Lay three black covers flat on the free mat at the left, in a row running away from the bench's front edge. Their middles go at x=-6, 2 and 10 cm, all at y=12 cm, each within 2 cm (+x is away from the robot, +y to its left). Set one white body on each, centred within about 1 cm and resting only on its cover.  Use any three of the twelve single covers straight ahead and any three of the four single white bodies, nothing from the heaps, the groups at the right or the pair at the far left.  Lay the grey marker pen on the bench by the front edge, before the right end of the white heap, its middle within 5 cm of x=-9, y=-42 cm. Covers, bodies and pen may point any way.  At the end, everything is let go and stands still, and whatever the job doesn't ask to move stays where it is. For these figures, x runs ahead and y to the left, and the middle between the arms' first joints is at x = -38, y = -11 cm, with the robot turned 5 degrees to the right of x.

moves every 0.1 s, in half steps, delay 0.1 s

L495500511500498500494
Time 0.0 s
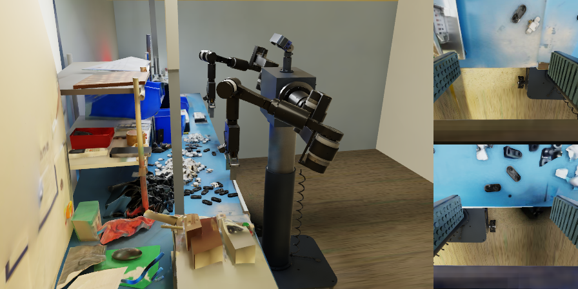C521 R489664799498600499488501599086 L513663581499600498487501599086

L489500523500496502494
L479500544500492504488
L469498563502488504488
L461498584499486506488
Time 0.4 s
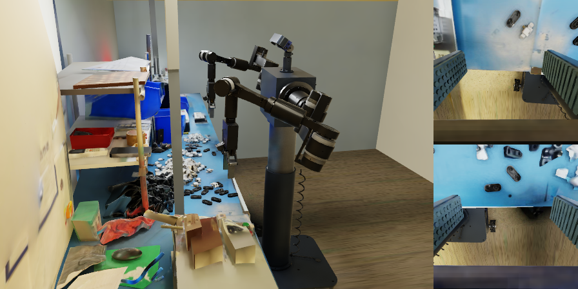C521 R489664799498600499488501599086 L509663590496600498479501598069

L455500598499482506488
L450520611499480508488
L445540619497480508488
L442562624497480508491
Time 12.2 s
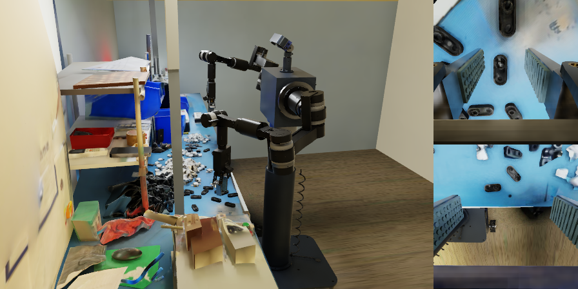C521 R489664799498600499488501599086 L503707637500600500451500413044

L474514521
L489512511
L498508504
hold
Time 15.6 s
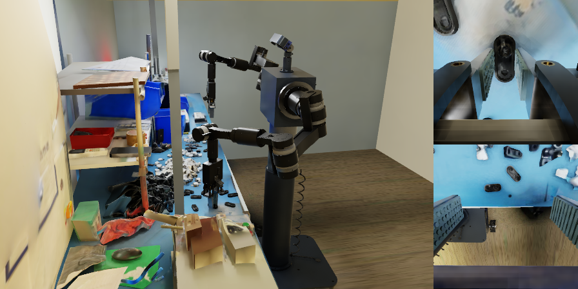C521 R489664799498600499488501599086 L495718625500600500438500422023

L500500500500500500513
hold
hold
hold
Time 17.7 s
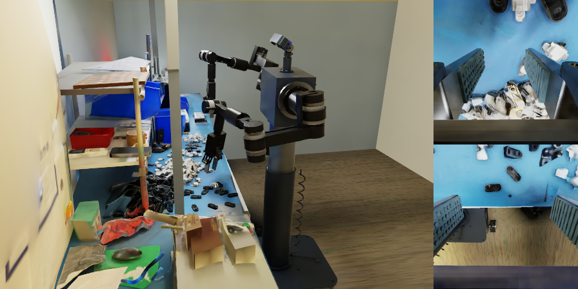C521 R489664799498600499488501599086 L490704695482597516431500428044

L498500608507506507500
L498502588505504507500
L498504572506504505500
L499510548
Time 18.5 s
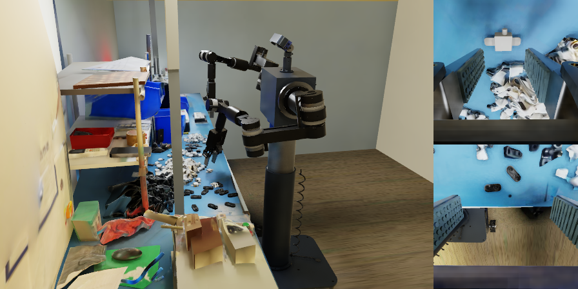C521 R489664799498600499488501599086 L489707721477595523428500430044

hold
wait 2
L502514500500500500494
L504526500500498500494
L504536500500498500491
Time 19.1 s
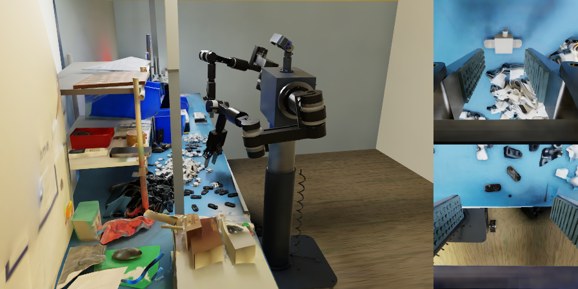C521 R489664799498600499488501599086 L489709721477595523429500430040

L504540500
L502530500
L500518500
L502508500500500500494
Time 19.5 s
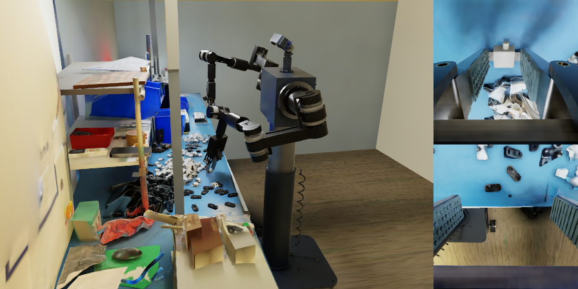C521 R489664799498600499488501599086 L489716721477595523429500429034

L502502502500500500494
L500500502500500500488
L500500500500500500488
L500500500500500500488
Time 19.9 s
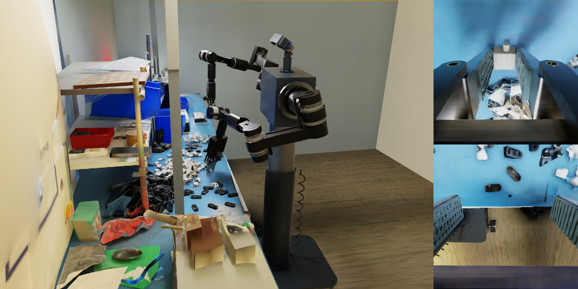C521 R489664799498600499488501599086 L489716721477595523430500429023

L502500500500500500488
L500500500500500500494
L500488500500500500494
L500476500500500500494
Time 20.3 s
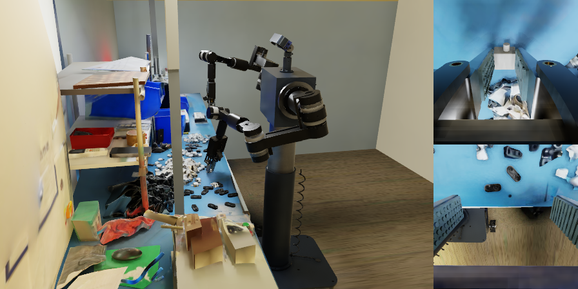C521 R489664799498600499488501599086 L489716721477595523429500429022

L501462494500502500504
L501452488500504500500
L506460466500512500500
L512470449500520500500
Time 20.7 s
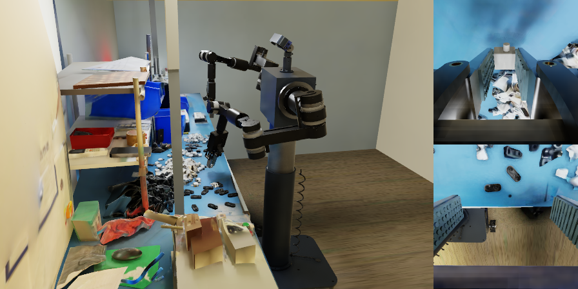C521 R489664799498600499488501599086 L491707719478594524425500433022

L515486423500526500500
L518496407500534500500
L522500390500538498500
L525500380500542498500
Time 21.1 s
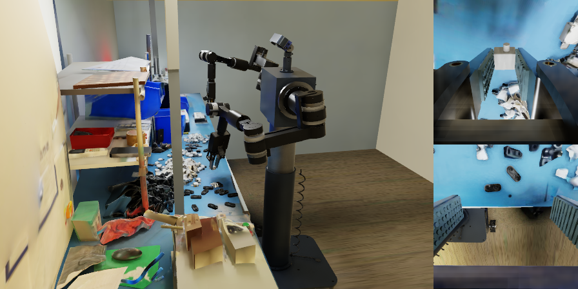C521 R489664799498600499488501599086 L495705703484595528412500452022

L527502368500544500500
L529502366500546500500
L529500362500546498500
L531500363500546498500
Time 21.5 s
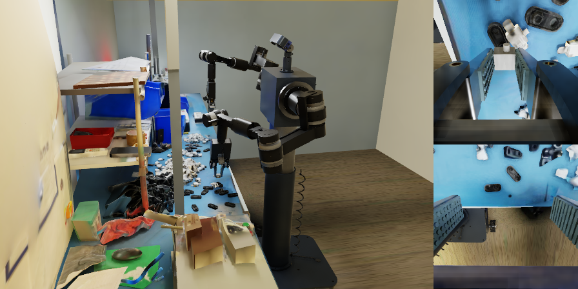C521 R489664799498600499488501599086 L501705676495595532401499489022

L531500369500544498500
L530500373500542498500
L527500384500538498500
L526502394500536498500
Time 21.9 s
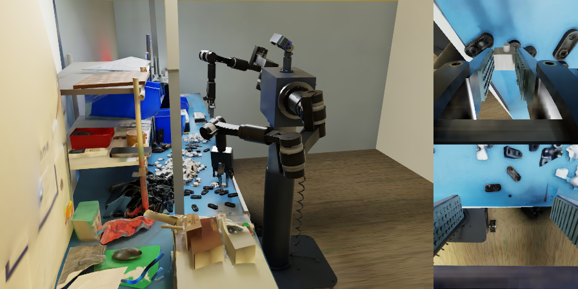C521 R489664799498600499488501599086 L508705649507595532403499525022

L522504414500530500500
L516506427500522500500
L511512453500514498500
L507516475498508498500
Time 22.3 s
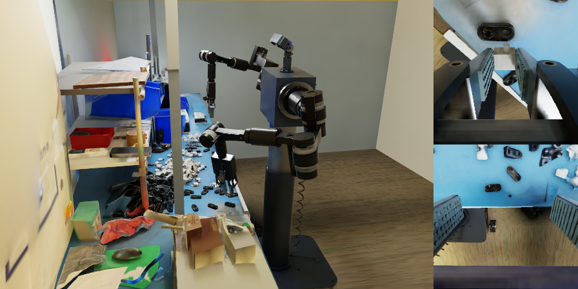C521 R489664799498600499488501599086 L513706632514595529411500546022

L503512488
L502508498
L500504500
hold
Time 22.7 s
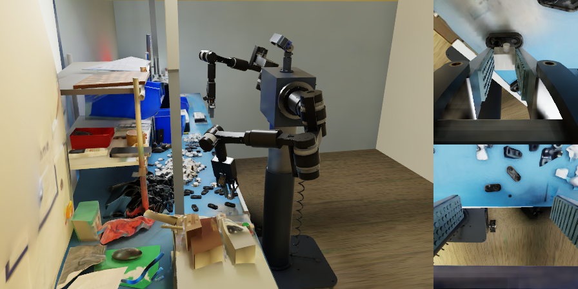C521 R489664799498600499488501599086 L514708629516595528412501548022

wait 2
L500508500
L500516500
L500520500
L500522500
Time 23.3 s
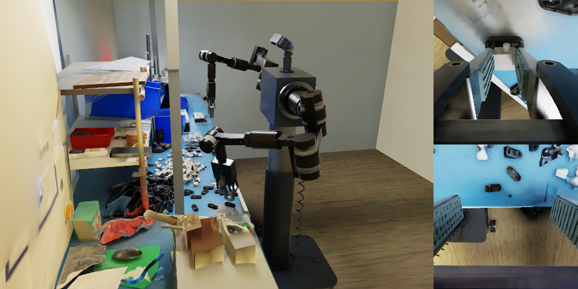C521 R489664799498600499488501599086 L514711629516595528412501548022

L500516502
L500510502
L500504500502500500517
L500500500502500500517
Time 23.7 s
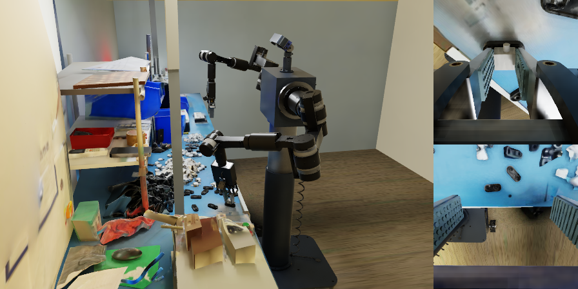C521 R489664799498600499488501599086 L513714629516595528412501548024

L500500500500500500513
hold
hold
hold
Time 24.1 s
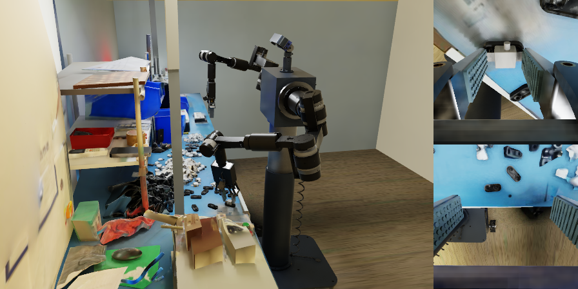C521 R489664799498600499488501599086 L513714629516594529412500548037

L500488500
L500474500
L497462512498502502507
L492456521496502504507
L480468550491508505506
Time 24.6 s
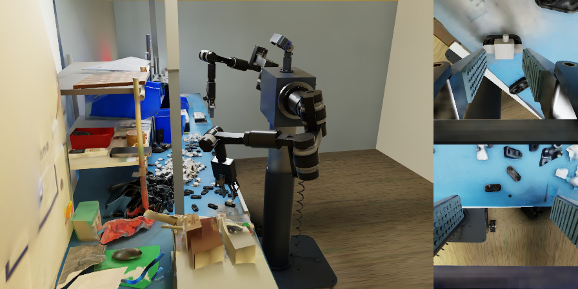C521 R489664799498600499488501599086 L513707631515595527413500549042

L472482575487512507500
L463492597485516510500
L460498610485520512500
L461500616482520514500
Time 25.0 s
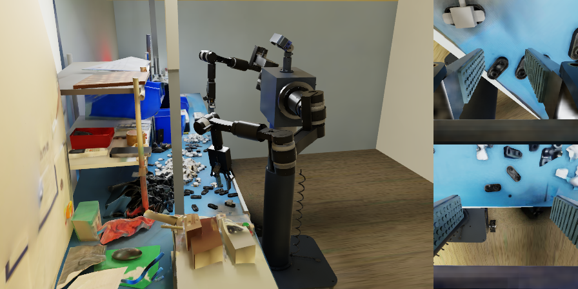C521 R489664799498600499488501599086 L506705647512598517417501556043

L461500620482520514500
L464500607487518513500
L469502595487516511500
L479510566491510507500
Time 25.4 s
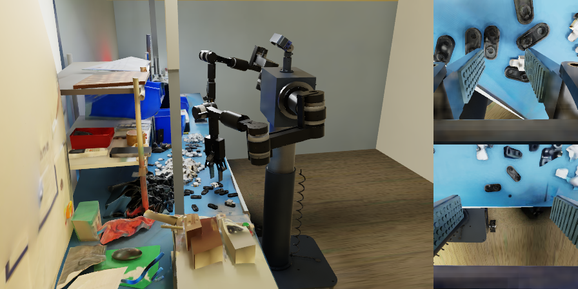C521 R489664799498600499488501599086 L497705670504600504425500566043

L487516543495506506500
L496512520
L501508506
L500504500
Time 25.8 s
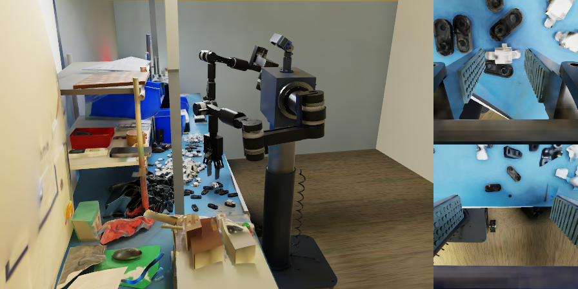C521 R489664799498600499488501599086 L495707677500600500428500569043

hold
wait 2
L504508504500498500494
L507514507500494500494
L507522507500494500492
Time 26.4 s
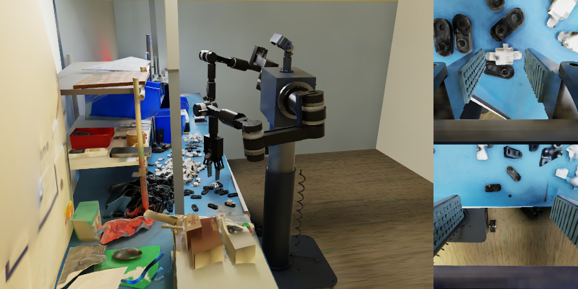C521 R489664799498600499488501599086 L495708678500600500427500568040

L506530505500496500500
L504524502
L502516502
L502514502
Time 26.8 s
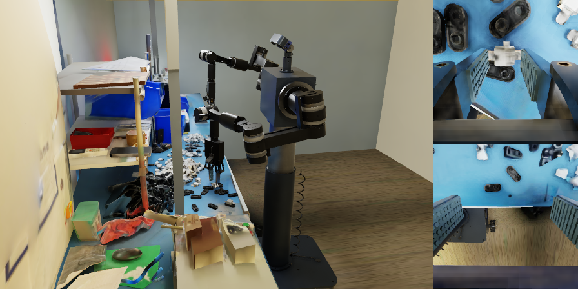C521 R489664799498600499488501599086 L496713678500600500425500566035

L500512500
L500510500
L500508500
L500506500
